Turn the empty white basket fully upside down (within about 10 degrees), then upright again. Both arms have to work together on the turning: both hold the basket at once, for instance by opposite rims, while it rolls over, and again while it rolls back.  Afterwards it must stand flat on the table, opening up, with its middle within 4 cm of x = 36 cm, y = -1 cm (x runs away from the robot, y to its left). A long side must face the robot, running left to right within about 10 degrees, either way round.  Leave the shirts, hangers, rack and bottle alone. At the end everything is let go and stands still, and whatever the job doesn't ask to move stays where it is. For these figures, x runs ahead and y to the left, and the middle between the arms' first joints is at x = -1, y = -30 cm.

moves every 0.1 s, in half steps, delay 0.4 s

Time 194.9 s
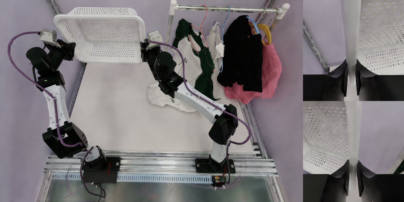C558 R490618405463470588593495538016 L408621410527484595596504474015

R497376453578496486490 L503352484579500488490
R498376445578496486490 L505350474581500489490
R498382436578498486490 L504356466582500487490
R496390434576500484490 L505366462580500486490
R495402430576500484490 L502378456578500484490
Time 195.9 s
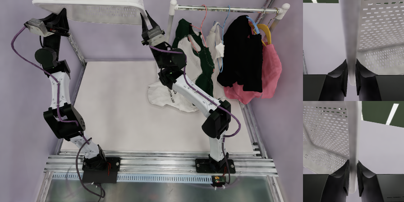C558 R493582397460423549592464518016 L413584412530424559595516472015

R488466435557502480490 L495450448558500482490
R487480449544500484490 L493470460544500484490
R489490461531500485490 L495484471531500485490
R489494473525500488490 L495490481525500488490
R489500484516500489490 L495496493516500489490
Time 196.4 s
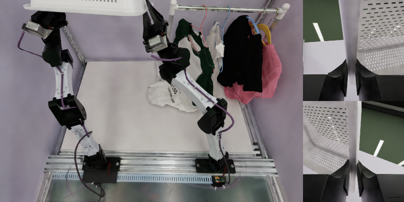C558 R495569386456412517589455498016 L415568404526406522595521476015

R488502490514500488490 L496500501514500490490
R487504492512500488490 L497502506512500490490
R487504495510500490490 L497502507512500490490
R486508501506498489490 L495506513506500491490
R486510508502498490490 L495510517501500492490
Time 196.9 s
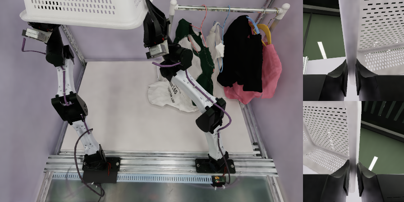C558 R495565377453412500588453488016 L416563397523403503595522480015

R486512512500498492490 L494512521499498494490
R486512512498498491490 L494512523497498493490
R485512514498498491490 L496512524497498493490
R487512514497498493490 L496510524495500493490
R486510512495498493490 L494508521495498495490
